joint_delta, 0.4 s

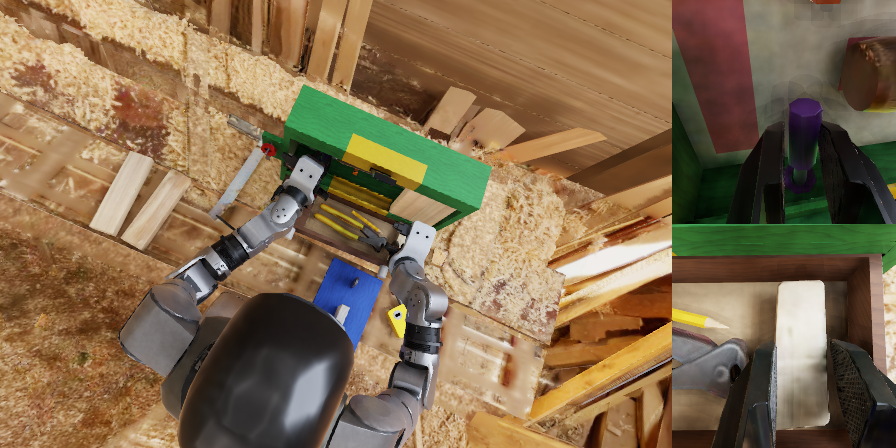R joints -33 -29 15 2 63 62 -35, 336 -143 40, 57 6 -82, 11 -99 0, 27. L joints -25 14 -20 12 -19 7 19, 407 93 109, 98 -6 -17, -6 -100 0, 16. Camera 71 32 857, 28 -3 -96, 46 -87 16

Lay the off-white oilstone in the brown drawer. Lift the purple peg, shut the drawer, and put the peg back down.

R507502507501494492502515 L500500500503502497499484
